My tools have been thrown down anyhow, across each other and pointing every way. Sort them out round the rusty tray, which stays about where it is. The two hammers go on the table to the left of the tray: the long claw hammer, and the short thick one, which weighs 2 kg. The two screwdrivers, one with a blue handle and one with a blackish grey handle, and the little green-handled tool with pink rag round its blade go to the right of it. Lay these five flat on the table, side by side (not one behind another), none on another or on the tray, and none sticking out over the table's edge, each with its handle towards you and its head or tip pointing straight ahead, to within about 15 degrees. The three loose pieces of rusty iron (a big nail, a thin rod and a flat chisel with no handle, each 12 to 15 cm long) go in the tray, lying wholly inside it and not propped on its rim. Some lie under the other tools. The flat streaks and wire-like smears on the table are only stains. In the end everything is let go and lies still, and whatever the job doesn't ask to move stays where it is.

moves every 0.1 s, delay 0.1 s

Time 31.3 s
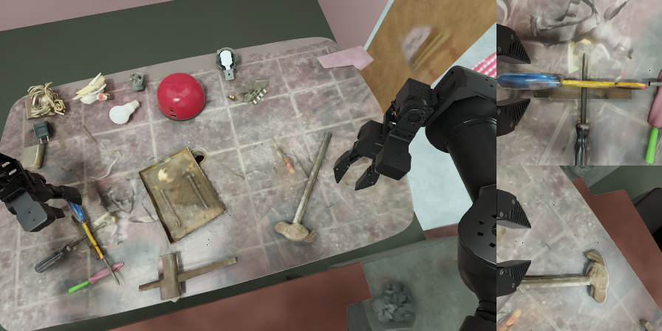C570 R565664298487594470408500540042e579586250 L380681286500600500422500437045e378590220

hold
L502507500500501500500
L505514499
L505515498
L502513499
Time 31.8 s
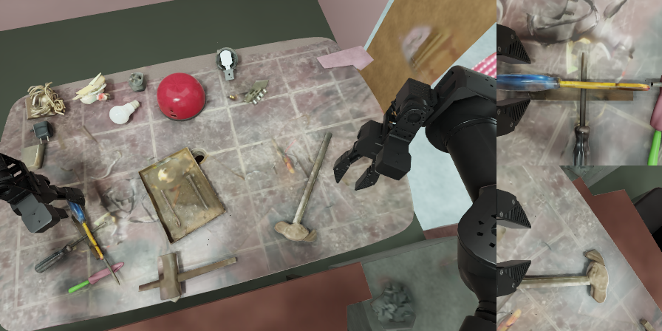C570 R565664298487594470408500540042e579586250 L380684286500600500422500437045e379591221

L500509500
L500507499
L500504499500501500460
L501501499500501500460
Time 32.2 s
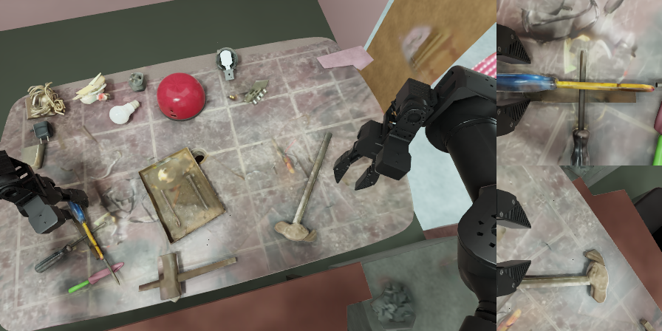C570 R565664298487594470408500540042e579586250 L380688286500600500422500437041e380593221

L501500500500501500464
L501500500500500500477
L500500500500500500476
L501500500500500500476
